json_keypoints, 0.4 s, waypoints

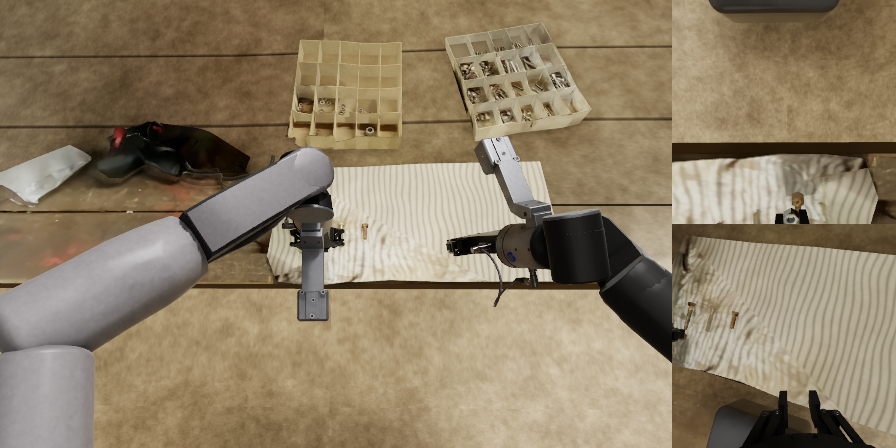R 505 -185 111, 40 28 -87, 24 -95 -20, 20. L 532 42 34, 14 -1 -99, -2 100 -1, 14. Camera 156 -7 858, 46 2 -89, 1 -100 -2
{"right": {"points": [457.8, -218.9, 215.8, 500.6, -166.2, 114.9, 510.2, -203.8, 107.1]}, "left": {"points": [515.2, 43.3, 152.8, 531.6, 59.2, 33.8, 532.4, 25.2, 34.2]}}

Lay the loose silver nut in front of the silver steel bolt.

{"right": {"points": [457.8, -219.0, 215.7, 500.7, -166.4, 114.7, 510.3, -204.0, 107.0]}, "left": {"points": [517.5, 26.2, 148.1, 533.9, 37.3, 29.0, 534.2, 10.2, 29.5]}}
